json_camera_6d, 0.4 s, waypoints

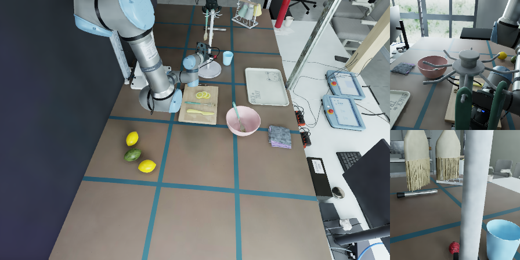R 107 -554 1453, 47 -46 76, 86 42 -28, 19. L 112 -722 1299, 3 100 -9, -100 2 -3, 14. Camera 1005, 1 -57 -82
{"right": {"position": [0.107, -0.554, 1.453], "rotation": [0.186, -0.785, -0.590, 0.864, 0.417, -0.282], "gripper": 0.019}, "left": {"position": [0.112, -0.722, 1.299], "rotation": [0.025, -0.095, -0.995, -0.999, 0.025, -0.028], "gripper": 0.014}}

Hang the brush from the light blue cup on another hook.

{"right": {"position": [0.107, -0.555, 1.453], "rotation": [0.186, -0.786, -0.590, 0.864, 0.417, -0.282], "gripper": 0.000}, "left": {"position": [0.112, -0.722, 1.300], "rotation": [0.025, -0.095, -0.995, -0.999, 0.025, -0.028], "gripper": 0.026}}
